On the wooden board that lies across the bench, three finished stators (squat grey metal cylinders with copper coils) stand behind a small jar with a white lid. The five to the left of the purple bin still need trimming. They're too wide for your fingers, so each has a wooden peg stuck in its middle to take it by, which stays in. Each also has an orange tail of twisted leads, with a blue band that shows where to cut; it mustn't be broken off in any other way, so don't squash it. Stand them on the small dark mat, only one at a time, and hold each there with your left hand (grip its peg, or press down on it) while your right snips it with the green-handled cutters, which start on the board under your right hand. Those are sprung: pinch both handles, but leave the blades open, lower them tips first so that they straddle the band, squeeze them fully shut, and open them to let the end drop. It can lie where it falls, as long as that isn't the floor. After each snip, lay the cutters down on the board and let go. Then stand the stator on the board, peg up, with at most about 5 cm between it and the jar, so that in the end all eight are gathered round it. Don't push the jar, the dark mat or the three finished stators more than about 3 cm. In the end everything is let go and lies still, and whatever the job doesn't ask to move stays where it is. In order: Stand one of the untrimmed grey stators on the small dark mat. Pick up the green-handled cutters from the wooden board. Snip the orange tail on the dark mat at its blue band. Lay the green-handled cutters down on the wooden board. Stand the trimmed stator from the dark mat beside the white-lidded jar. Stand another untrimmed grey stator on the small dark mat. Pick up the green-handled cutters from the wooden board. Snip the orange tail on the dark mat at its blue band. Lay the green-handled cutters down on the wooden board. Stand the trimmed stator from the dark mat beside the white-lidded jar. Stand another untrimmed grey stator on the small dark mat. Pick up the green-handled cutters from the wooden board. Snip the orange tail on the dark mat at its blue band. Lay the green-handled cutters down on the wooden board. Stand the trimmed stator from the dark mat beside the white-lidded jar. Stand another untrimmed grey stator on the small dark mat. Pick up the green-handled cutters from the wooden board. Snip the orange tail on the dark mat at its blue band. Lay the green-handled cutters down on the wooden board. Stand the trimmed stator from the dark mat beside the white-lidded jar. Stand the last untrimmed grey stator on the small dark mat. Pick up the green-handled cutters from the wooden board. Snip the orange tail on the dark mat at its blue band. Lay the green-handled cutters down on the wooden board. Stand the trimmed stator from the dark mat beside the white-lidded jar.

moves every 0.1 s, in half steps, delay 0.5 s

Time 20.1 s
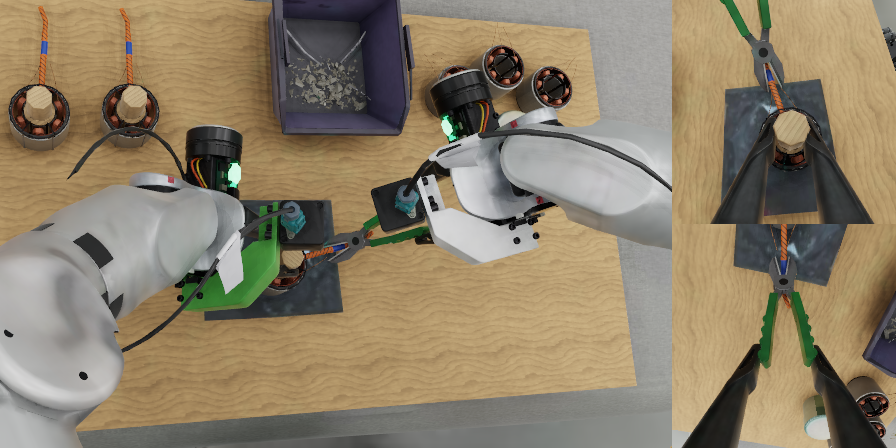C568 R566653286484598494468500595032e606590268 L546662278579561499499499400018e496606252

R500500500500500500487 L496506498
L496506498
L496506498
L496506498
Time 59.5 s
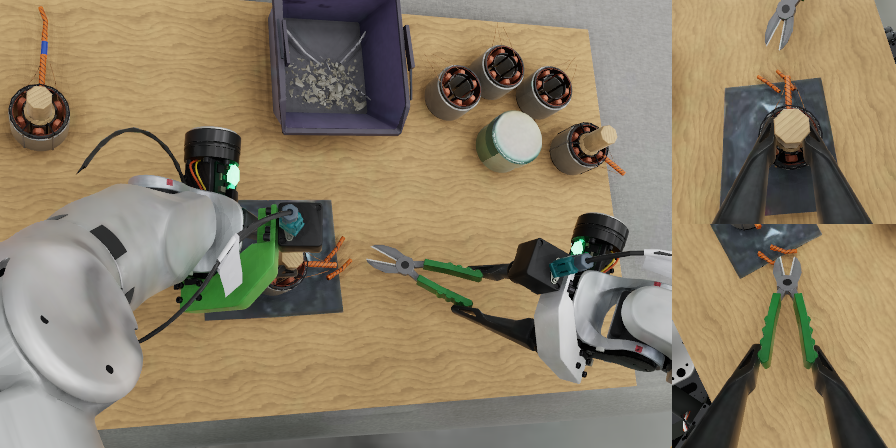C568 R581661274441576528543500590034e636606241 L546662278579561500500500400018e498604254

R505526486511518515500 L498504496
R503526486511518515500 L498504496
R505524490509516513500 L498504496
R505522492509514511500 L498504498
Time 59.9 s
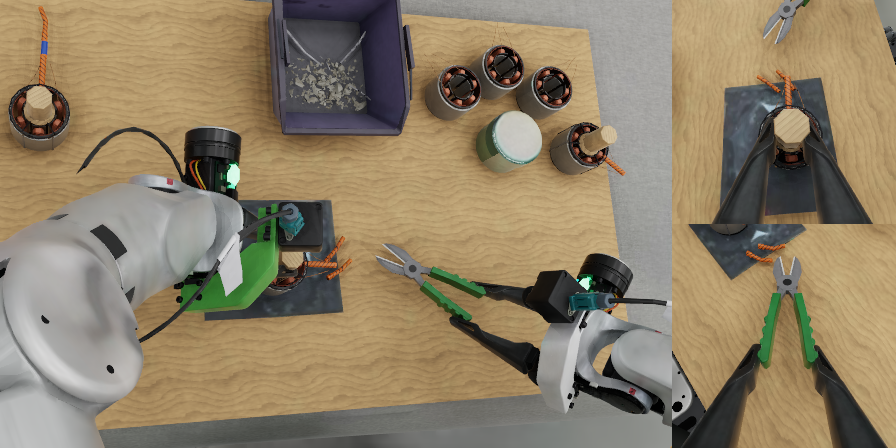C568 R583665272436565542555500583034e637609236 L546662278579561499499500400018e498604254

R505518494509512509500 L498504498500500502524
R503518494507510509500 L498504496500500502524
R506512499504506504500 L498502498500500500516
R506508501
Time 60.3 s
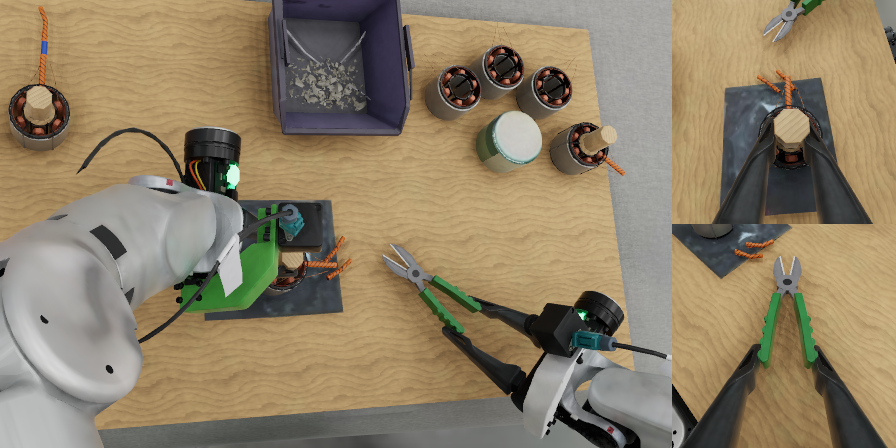C568 R585670270436554555566500575034e635614233 L546662278579561500500500400018e497604254

R504504500500502502514 L492490499
R500500500500502502507 L488482499
L492486503
L492486503
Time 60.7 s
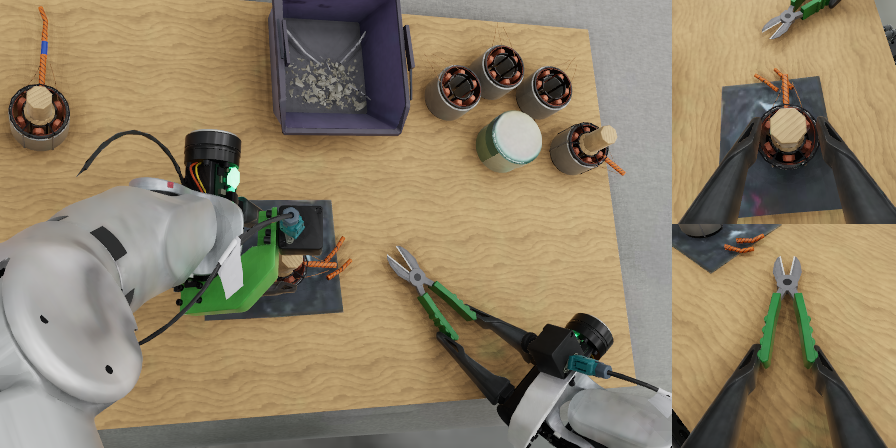C568 R585673269438547562571500571034e633617231 L546663277579561499499500400039e497604254

L490482503
L490484503
R500490500 L488482501
R500478502 L486476503
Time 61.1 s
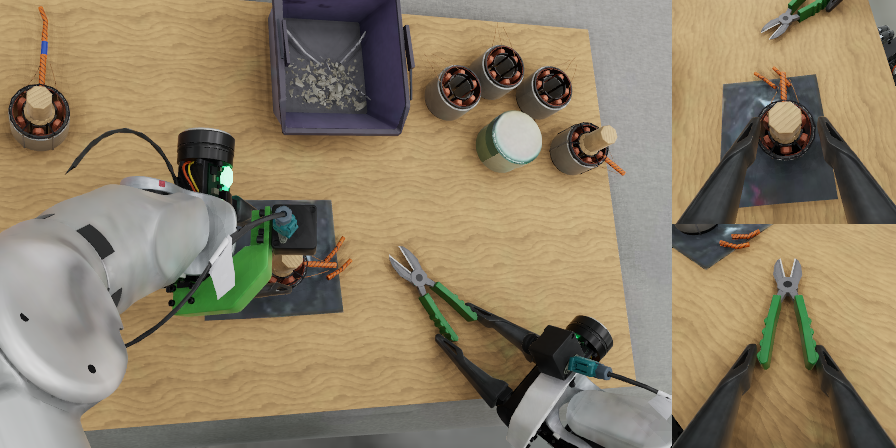C568 R586674269438547563571500570040e633618231 L544661277579561499499499400040e495603254

R500474502 L486474503
R500472504 L486476503
R500472504 L486474503
R500472504 L486474503
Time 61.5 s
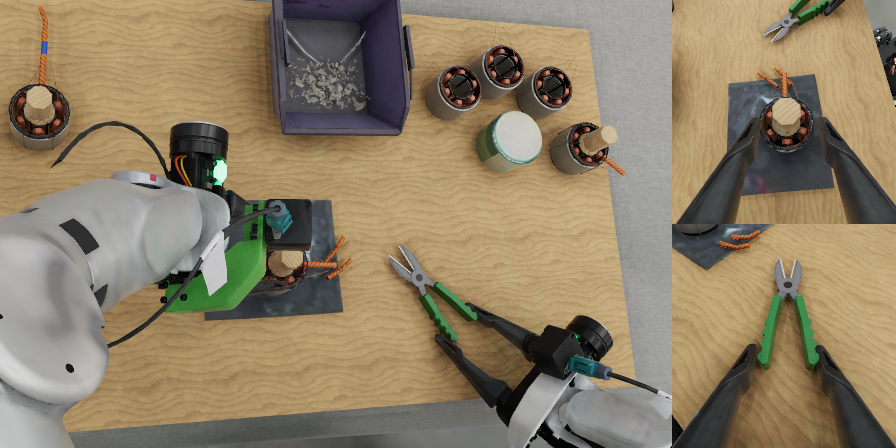C568 R586673269438547563571500570040e633617231 L542658277579561499499500400040e493599253

R500484502 L492484501
R500496502 L498494502
hold
hold
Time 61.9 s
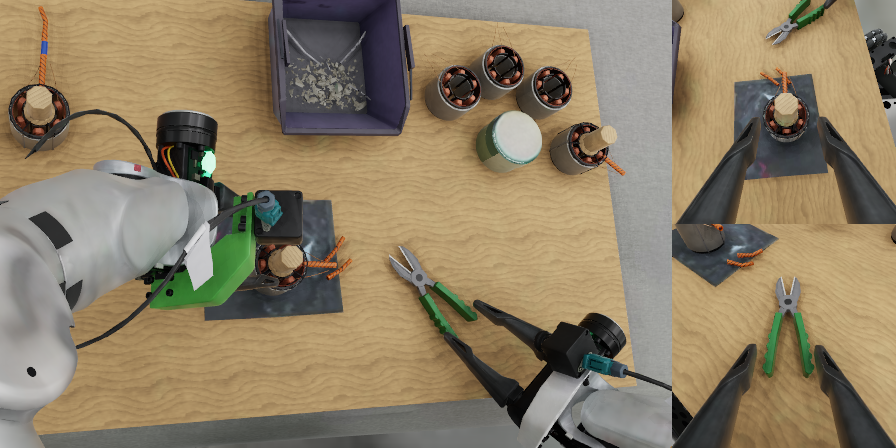C568 R586668269438547563572501570040e636614231 L539652277579561499499500400040e489596253

L502500502e502500500
L507500507504498498500e502506500
L517500512508494497500e500512498
L525500516511490495500e500520496
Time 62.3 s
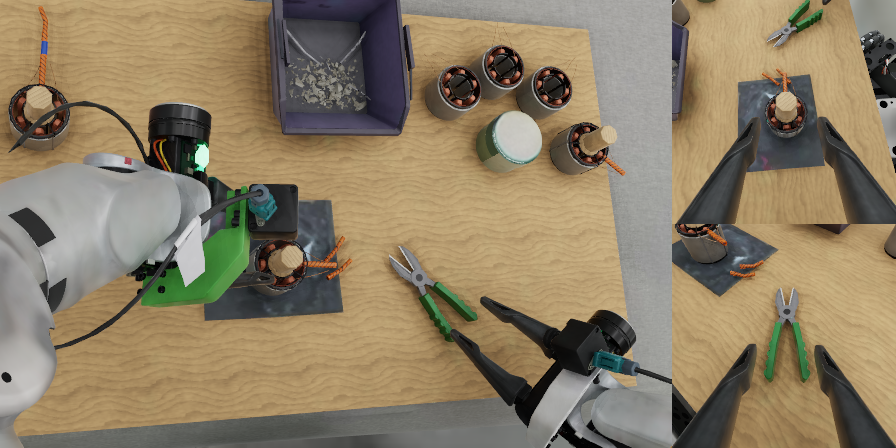C568 R586666270438547563572500570040e637612231 L538651277579561499499500400040e488594252

L530498521513486491500e501526494
L530496527515480489500e499530492
L527492535515474489500e499534488
L522488540515468489500e499536486
L512488545513460489500e499538484
L499488552511454489500e500540480
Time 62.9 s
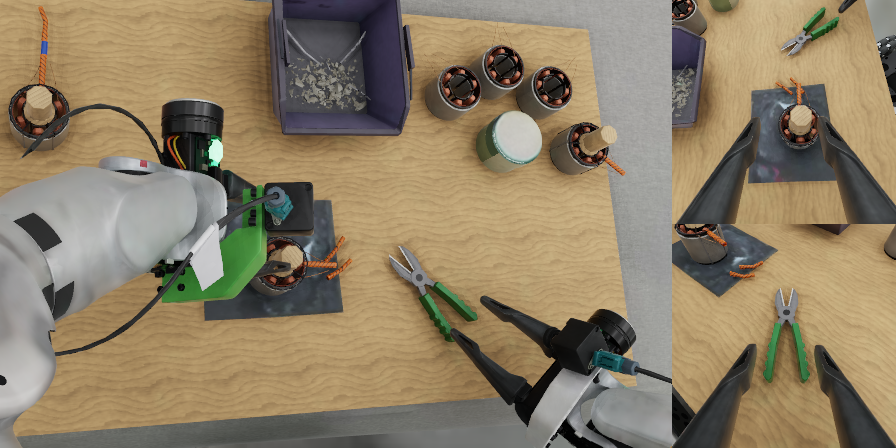C568 R586666270438547563572500570040e637612231 L543650281581558510507508401040e488598252

L483488555507448489500e498540476
L465490555503442490500e498538474
L447494549499438490500e497538472
L430500544493436489500e497536470
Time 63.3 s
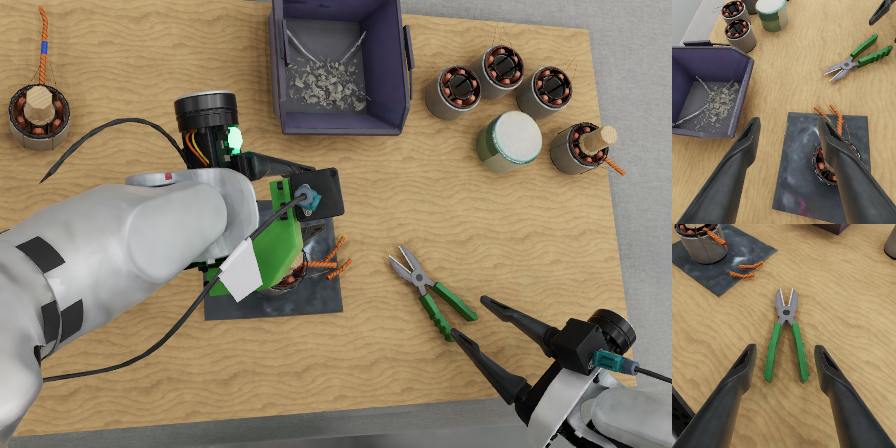C568 R586666270438547563572500570040e637612231 L547648290579550536531518407040e488605249

L416510537489436491500e497534468
L405516526487436493500e497530468
L400522513485436493500e497528466
L400524501483440492500e497524466
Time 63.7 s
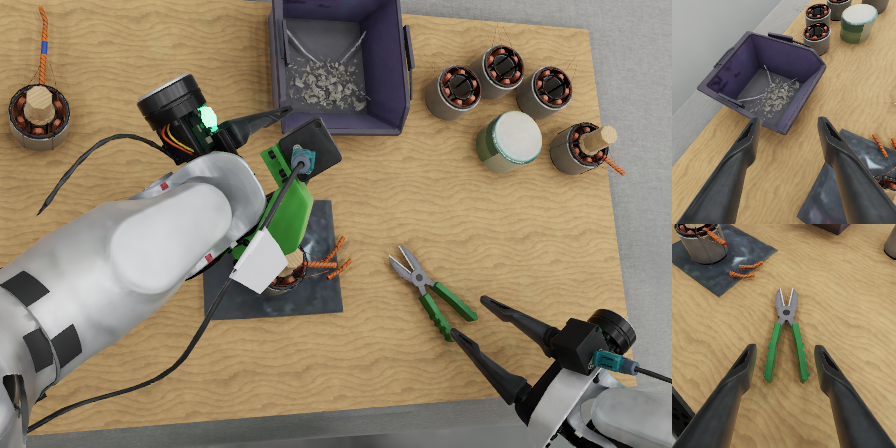C568 R586666270438547563572500570040e637612231 L540646302559543568568518429040e488612244

L405526489483444492500e497520468
L411526482485450493500e497518472
L422526479485456493500e496514474
L438522478486464495500e498510480
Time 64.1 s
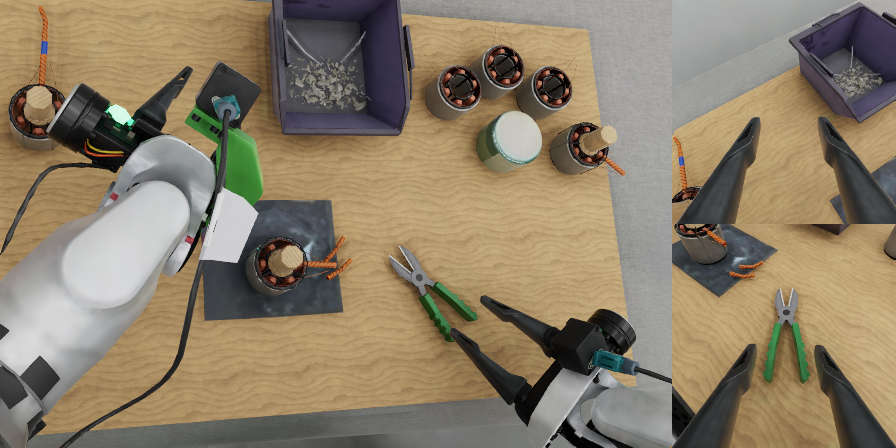C568 R586666270438547563572500570040e637612231 L523648308529547583592510462040e487618238

L455516482490476495500e497508484
L473508488494486497500e499504490
L488504495498494500500e500502496
hold
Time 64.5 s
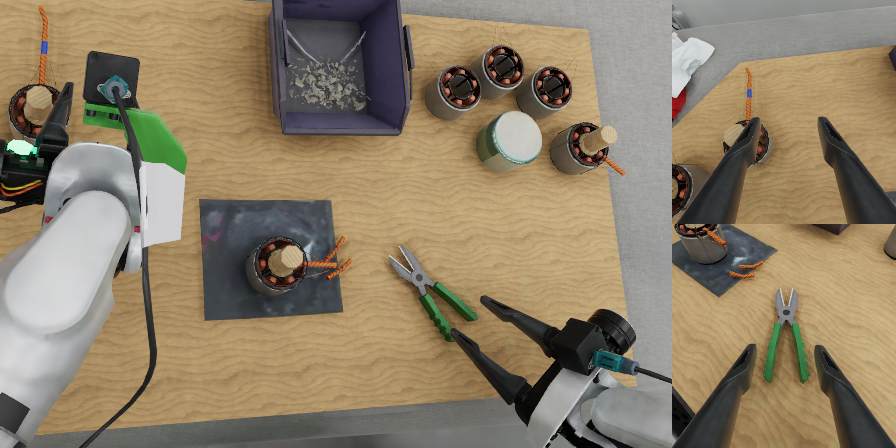C568 R586666270438547563572500570040e637612231 L502653305496558582600501504040e486622231

hold
hold
hold
R490500503500498500500e498502504
